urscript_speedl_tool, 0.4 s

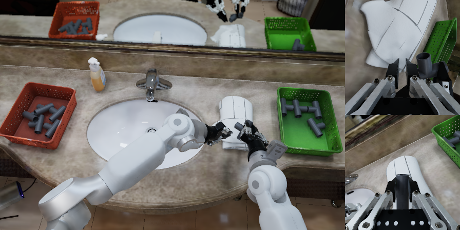R 269 884 554, 5 42 91, 88 41 -24, 23. L 209 929 541, 65 66 38, 55 -75 37, 13. Camera 1001, 0 83 56, 100 0 0

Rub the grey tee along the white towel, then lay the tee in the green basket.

speedl(in_tool([-0.055, 0.045, 0.060, -0.11, -0.03, 0.13]), a=5) # right
rq_move(217) # right
speedl(in_tool([0.002, -0.057, 0.064, -0.01, 0.00, 0.07]), a=5) # left
rq_move(239) # left
